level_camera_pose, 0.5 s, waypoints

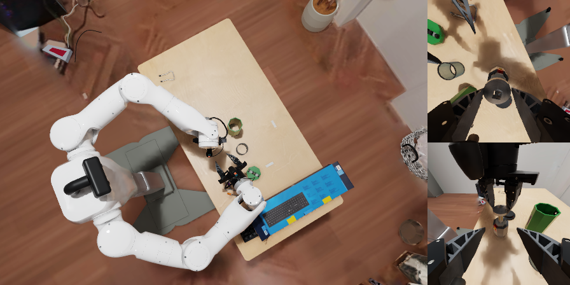R 42 1250 92, -50 50 70, 81 0 58, 63. L -15 1268 177, 2 100 1, -100 2 -1, 52. Camera 1407, 0 99 14, 100 0 0
R511813273450550570581500558063 L496817294502600501400502499052

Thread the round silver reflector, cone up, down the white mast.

R511813273449550570581500558064 L496821294501600501400501499038
